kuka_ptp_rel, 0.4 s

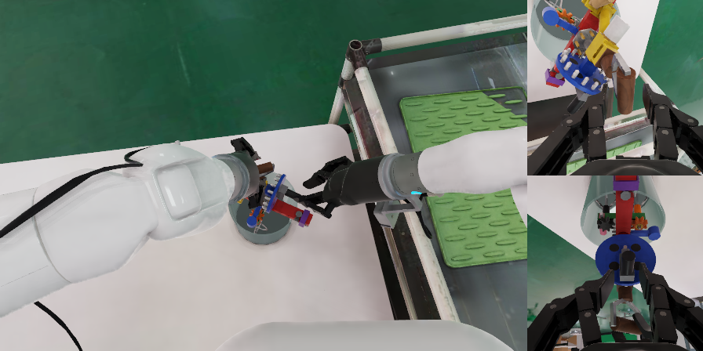R joints 103 -60 -73 53 100 70 41, 533 -78 269, 21 50 -84, -91 41 1, 27. L joints -114 79 85 -81 -66 -76 -86, 566 12 301, 46 -17 -87, 87 28 40, 36. Camera 235 -3 1037, 40 1 -92, 2 -100 0

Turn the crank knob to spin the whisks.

R: GRIP(26.2)
L: PTP_REL {A1 0.38, A2 0.16, A3 0.04, A4 0.61, A5 0.25, A6 0.24, A7 0.01}
L: GRIP(0.0)
